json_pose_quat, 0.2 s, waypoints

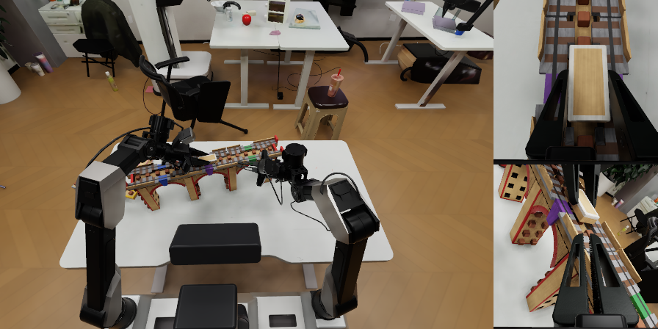R 375 -61 227, 28 96 -5, 80 -20 56, 5. L 425 62 205, 21 -85 -49, -97 -24 1, 31. Camera -86 -54 804, 62 -4 -78, -4 -100 1
{"right": {"position": [0.375, -0.061, 0.227], "rotation": [0.234, -0.426, -0.588, -0.647], "gripper": 0.005}, "left": {"position": [0.425, 0.062, 0.205], "rotation": [0.315, 0.683, -0.528, 0.394], "gripper": 0.031}}

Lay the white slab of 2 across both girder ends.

{"right": {"rotation": [0.234, -0.427, -0.588, -0.647]}, "left": {"position": [0.426, 0.062, 0.206], "rotation": [0.315, 0.684, -0.526, 0.395], "gripper": 0.000}}
